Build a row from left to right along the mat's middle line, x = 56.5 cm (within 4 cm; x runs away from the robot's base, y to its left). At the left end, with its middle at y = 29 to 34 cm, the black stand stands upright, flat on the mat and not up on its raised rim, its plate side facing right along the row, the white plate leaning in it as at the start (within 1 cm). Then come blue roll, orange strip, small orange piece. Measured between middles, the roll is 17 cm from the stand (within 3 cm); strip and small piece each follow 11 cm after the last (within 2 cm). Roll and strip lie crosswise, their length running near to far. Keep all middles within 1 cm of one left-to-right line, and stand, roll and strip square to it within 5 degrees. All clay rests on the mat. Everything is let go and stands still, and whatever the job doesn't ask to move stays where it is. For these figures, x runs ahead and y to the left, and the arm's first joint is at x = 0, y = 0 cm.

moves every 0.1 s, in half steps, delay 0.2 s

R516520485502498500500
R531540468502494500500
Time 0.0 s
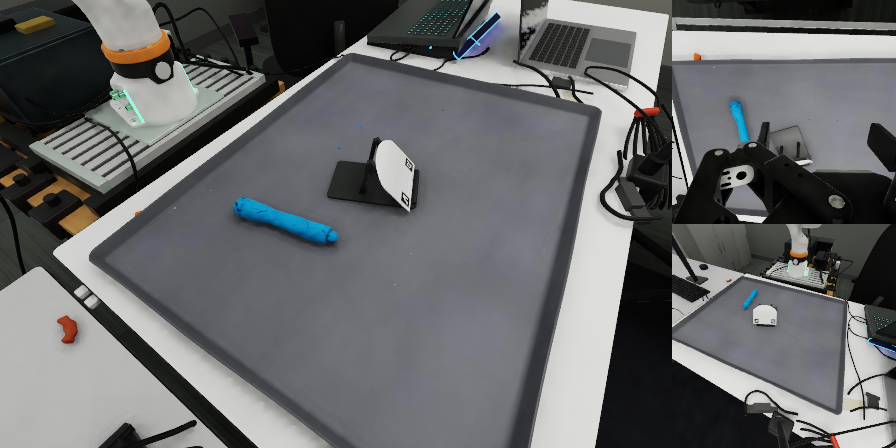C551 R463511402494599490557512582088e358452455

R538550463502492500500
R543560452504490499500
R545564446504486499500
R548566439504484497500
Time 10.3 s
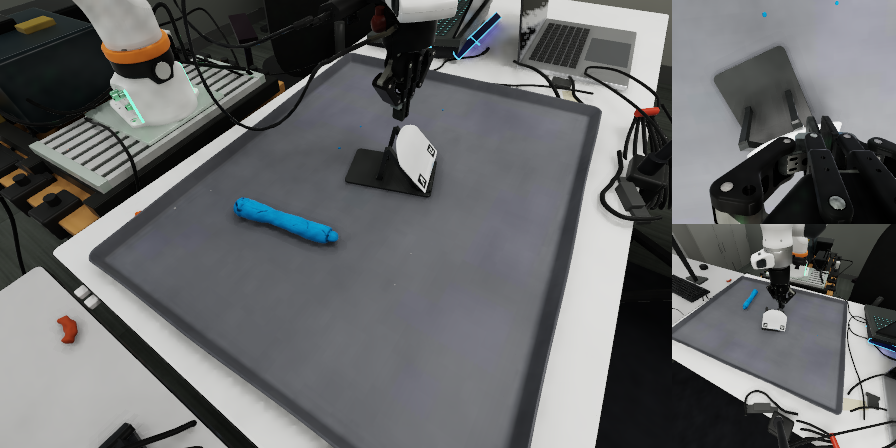C551 R524579374503600505568494573005e431448411

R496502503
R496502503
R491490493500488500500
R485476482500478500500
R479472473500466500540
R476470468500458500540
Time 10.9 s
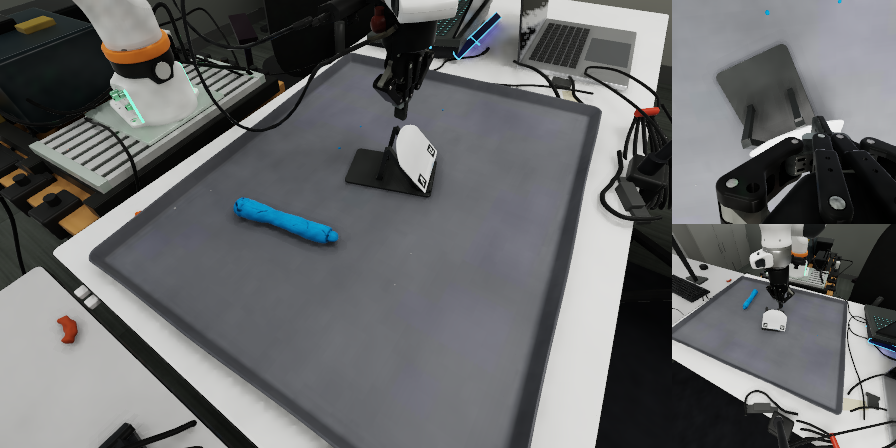C551 R524579374503600505566494575000e431448411

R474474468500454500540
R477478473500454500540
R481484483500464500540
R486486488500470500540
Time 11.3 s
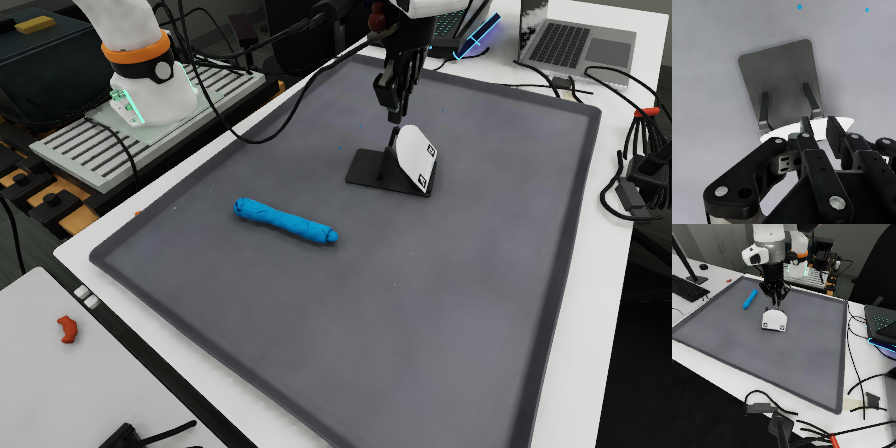C551 R521576368502600505549495587030e429448410

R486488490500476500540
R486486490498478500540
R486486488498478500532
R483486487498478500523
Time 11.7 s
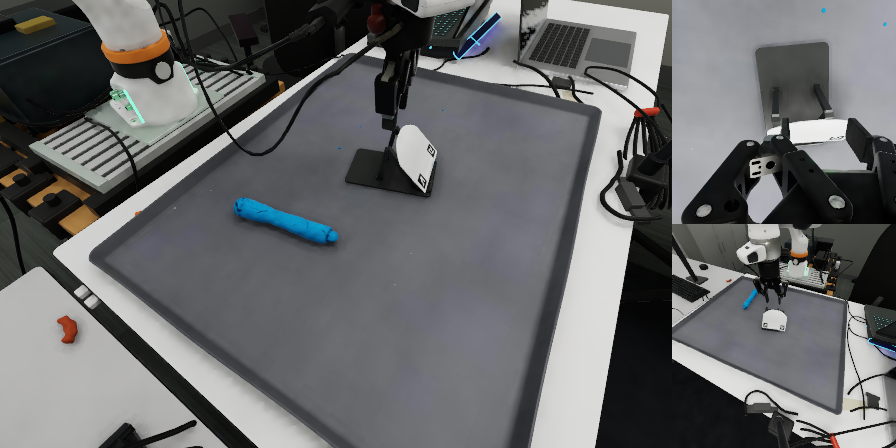C551 R520575366502600505539495592060e428447410

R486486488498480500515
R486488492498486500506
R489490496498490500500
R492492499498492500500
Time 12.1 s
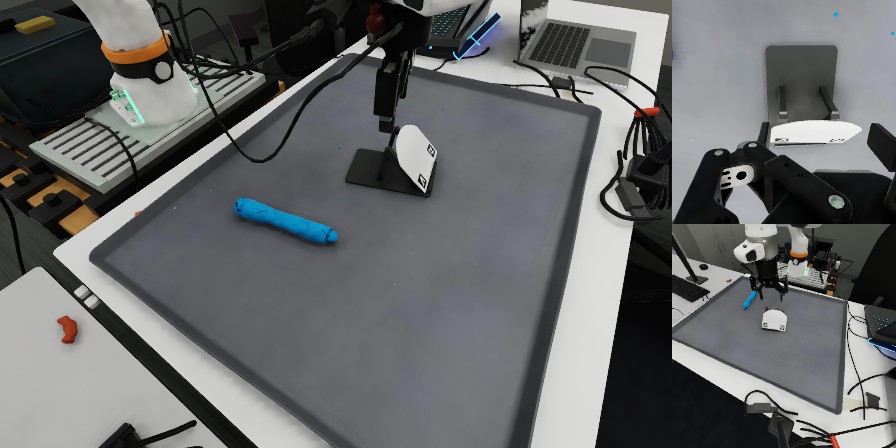C551 R519574364501600505532495595088e428447409

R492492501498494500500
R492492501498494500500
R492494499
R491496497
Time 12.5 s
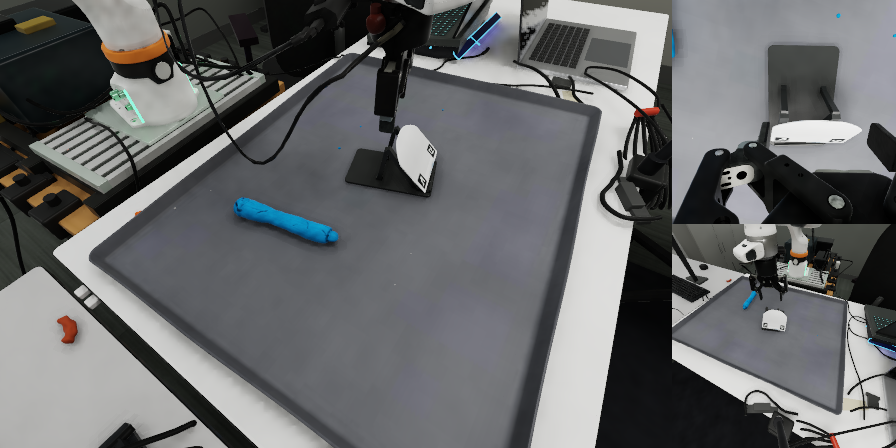C551 R519574364501600505530495595088e427447409

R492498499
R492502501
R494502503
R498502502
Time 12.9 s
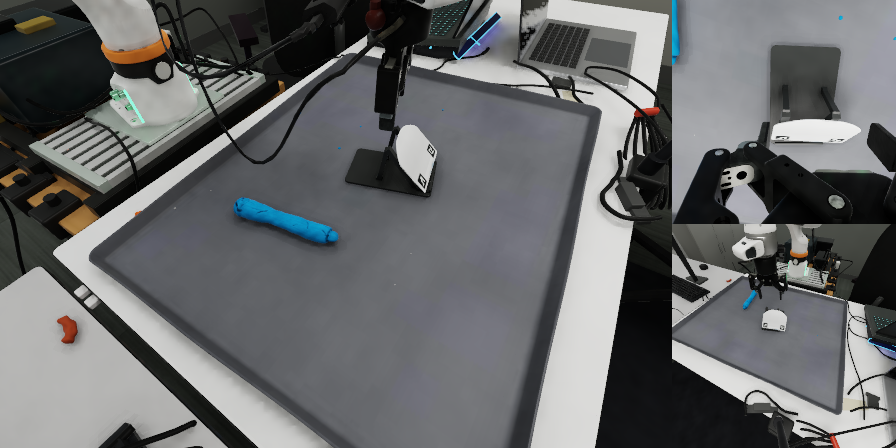C551 R518573363501600505529495596088e427447410

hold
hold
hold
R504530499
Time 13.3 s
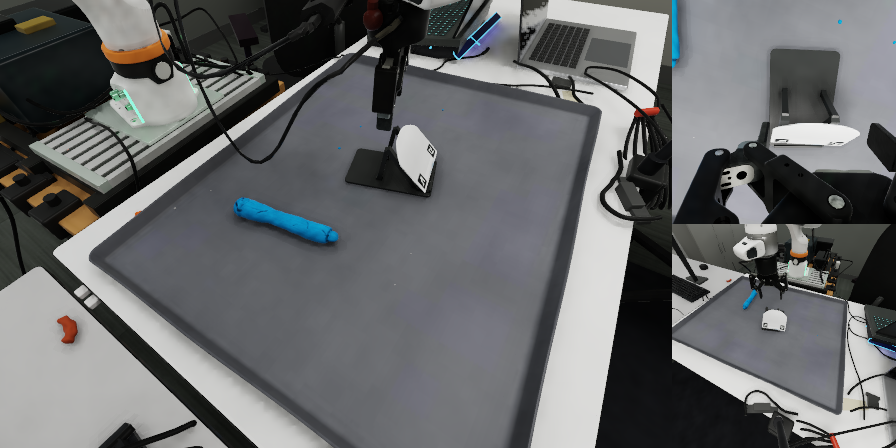C551 R518573364501600505528495596088e426447410

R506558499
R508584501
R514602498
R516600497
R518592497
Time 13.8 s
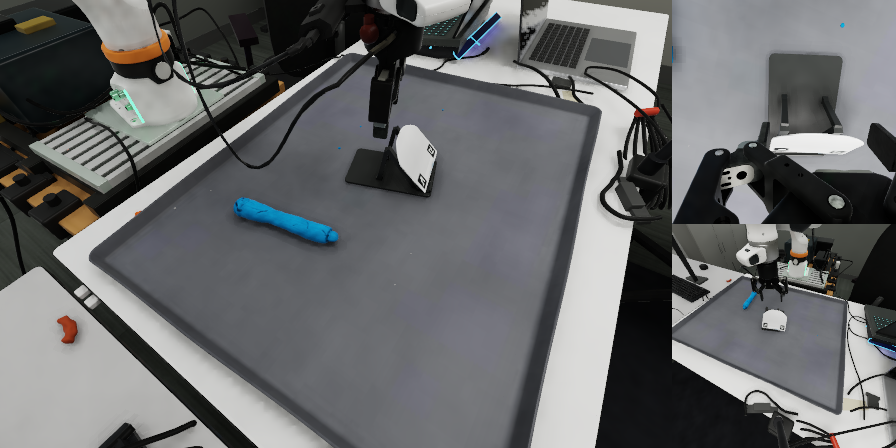C551 R517579365500600505528495596088e428448409

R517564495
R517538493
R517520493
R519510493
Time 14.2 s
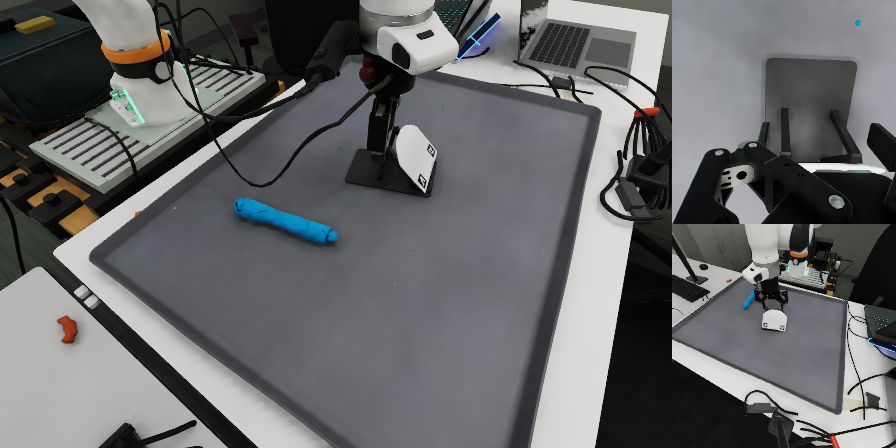C551 R516591365500600505528495596088e434451405

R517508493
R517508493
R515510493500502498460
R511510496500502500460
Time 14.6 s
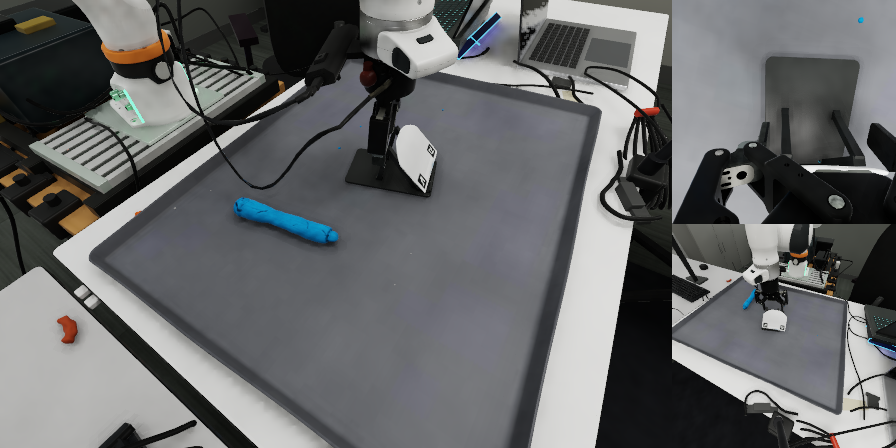C551 R517591365501600505528495596088e434452405

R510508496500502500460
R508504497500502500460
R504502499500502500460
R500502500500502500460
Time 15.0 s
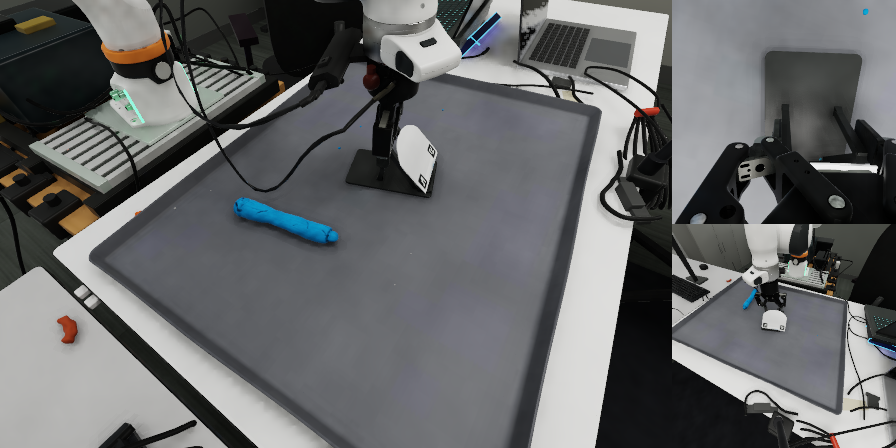C551 R519592364501600505528495596068e435453404

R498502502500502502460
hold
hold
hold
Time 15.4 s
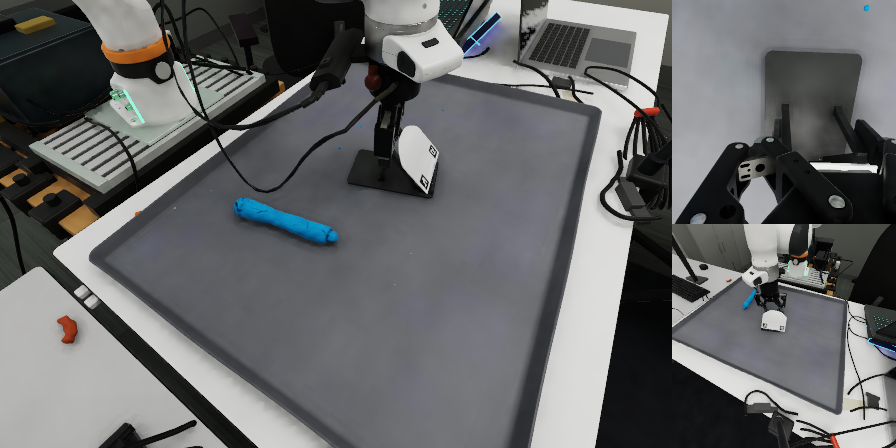C551 R519592364501600505528495596068e435453404

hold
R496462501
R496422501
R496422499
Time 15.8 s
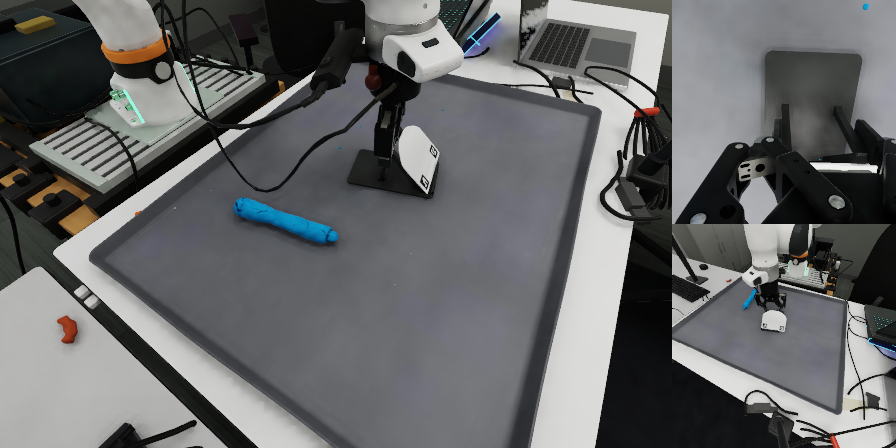C551 R519592364501600505529495596068e435453404

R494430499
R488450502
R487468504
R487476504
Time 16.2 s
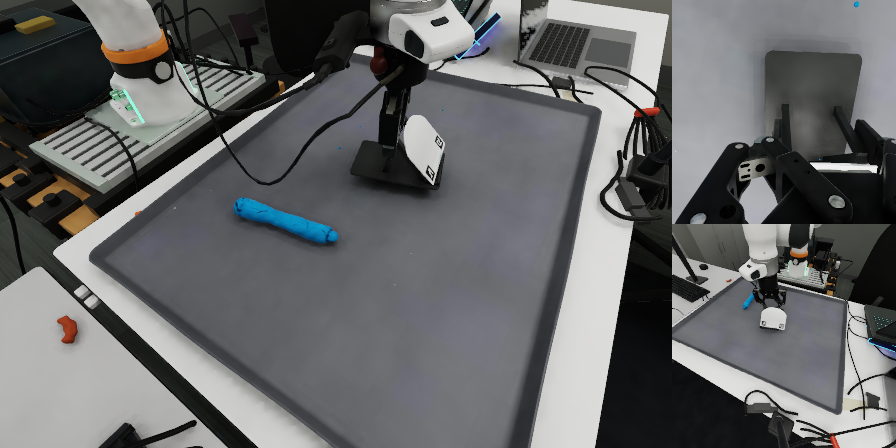C551 R520586364501600505529495596068e433451406

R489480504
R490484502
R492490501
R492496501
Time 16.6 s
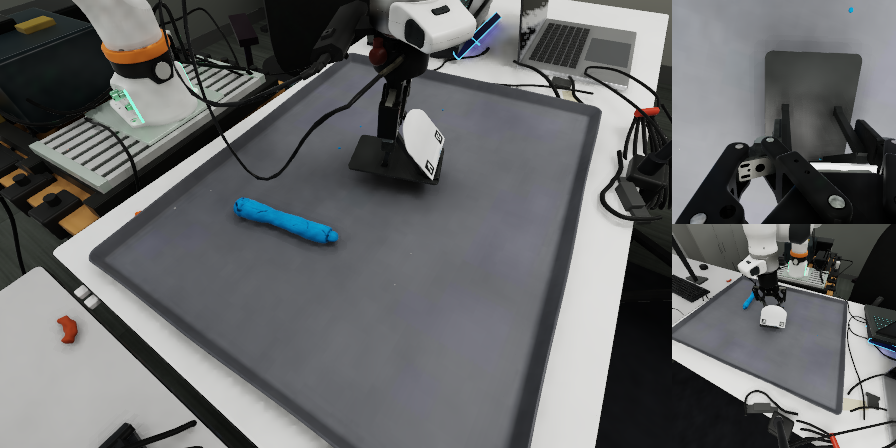C551 R520583364500600505529495596068e432450407

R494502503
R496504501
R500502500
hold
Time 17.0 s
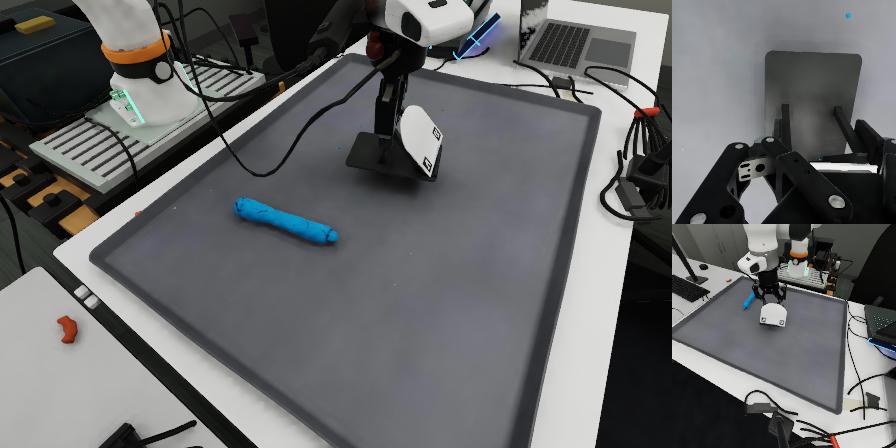C551 R518582364500600505529495596068e431449407

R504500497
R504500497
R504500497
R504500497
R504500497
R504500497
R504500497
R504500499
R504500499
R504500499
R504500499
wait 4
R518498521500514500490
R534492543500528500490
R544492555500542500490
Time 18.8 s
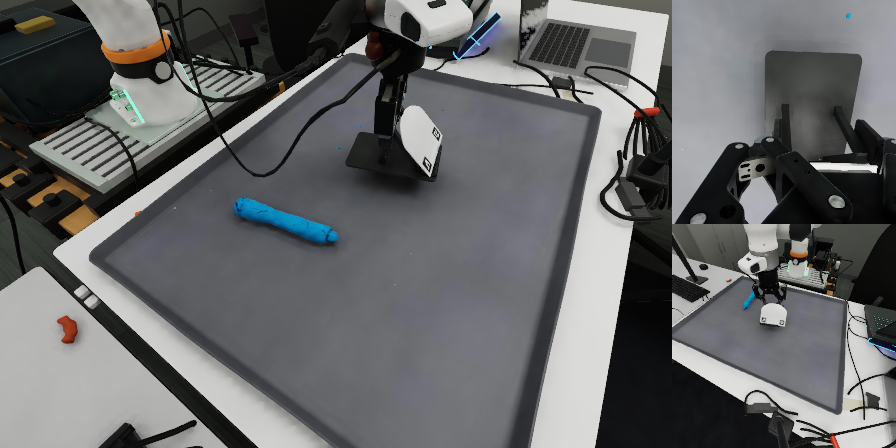C551 R519582364500600505530495595068e431449407

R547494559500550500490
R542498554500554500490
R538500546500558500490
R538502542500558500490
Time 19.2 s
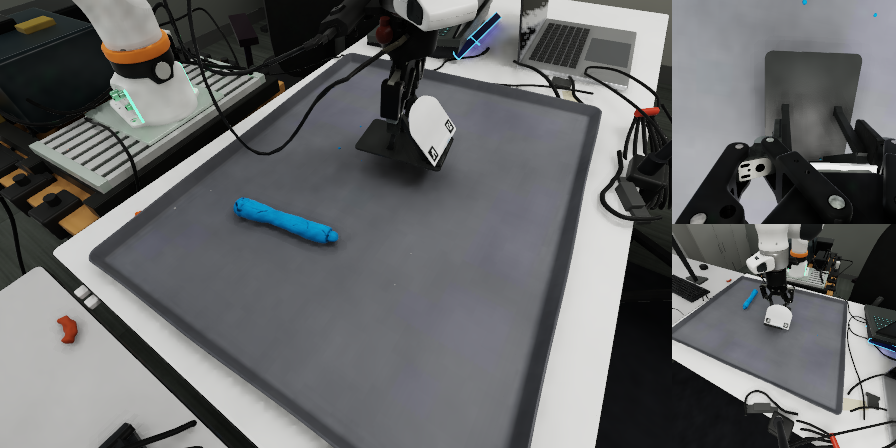C551 R524580373502600504546495588068e432449410

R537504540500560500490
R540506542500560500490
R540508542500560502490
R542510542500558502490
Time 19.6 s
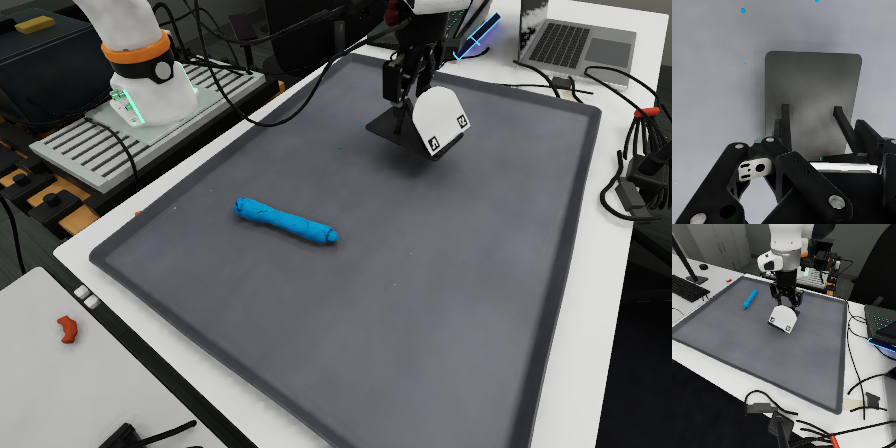C551 R530579380504600503569495572068e433449413

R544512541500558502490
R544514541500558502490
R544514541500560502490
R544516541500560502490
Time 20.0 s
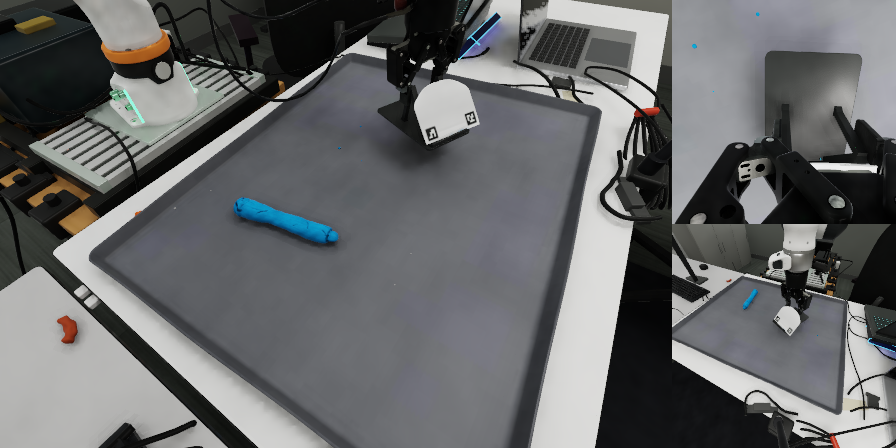C551 R535579388505600503587495550068e435450415

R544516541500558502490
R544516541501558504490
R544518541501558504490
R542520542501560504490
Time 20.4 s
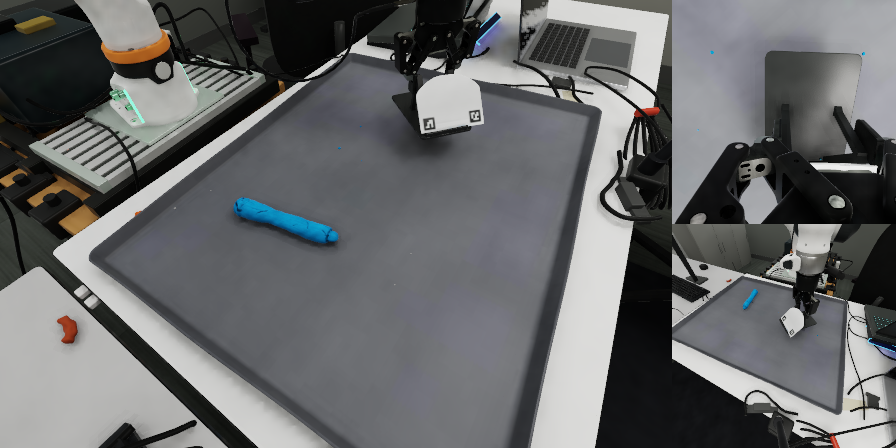C551 R541579396506600501597494523068e438451418

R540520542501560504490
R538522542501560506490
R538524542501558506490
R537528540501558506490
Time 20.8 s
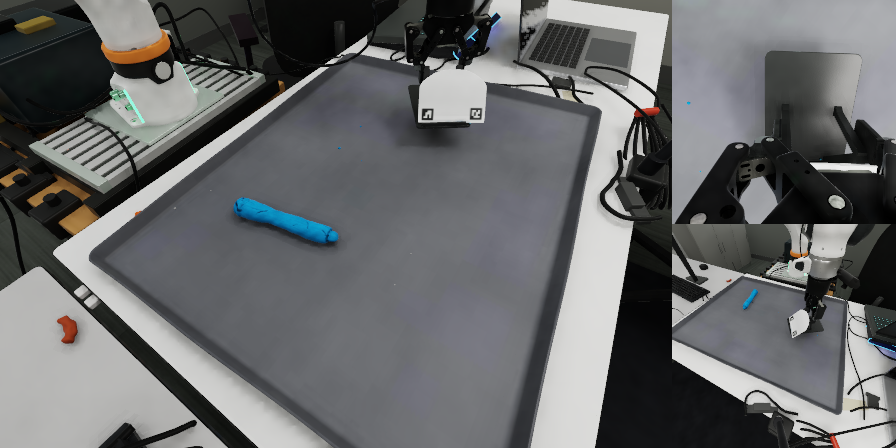C551 R547580403507600500600493495068e442453421

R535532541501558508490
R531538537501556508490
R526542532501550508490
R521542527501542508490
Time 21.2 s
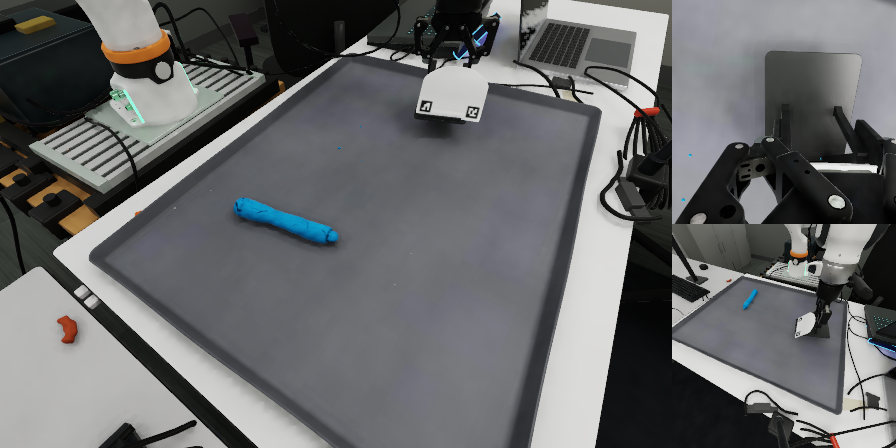C551 R553582410508600499594492468068e446456424

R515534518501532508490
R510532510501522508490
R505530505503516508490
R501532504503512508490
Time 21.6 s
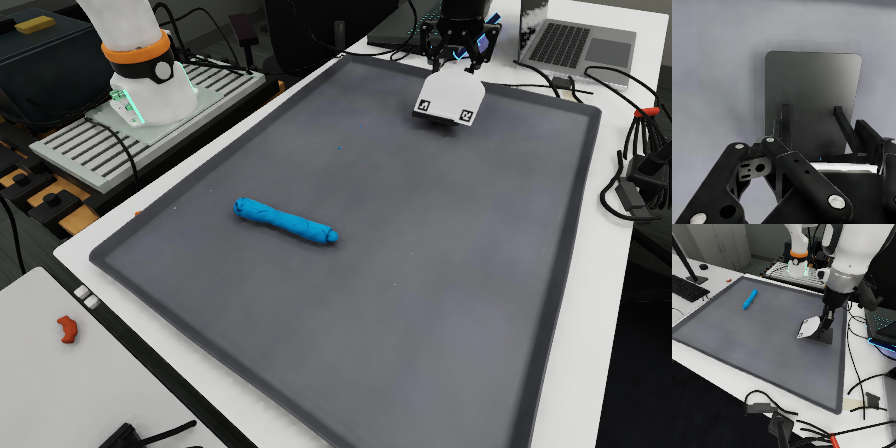C551 R556586414507600497587492451068e450460427

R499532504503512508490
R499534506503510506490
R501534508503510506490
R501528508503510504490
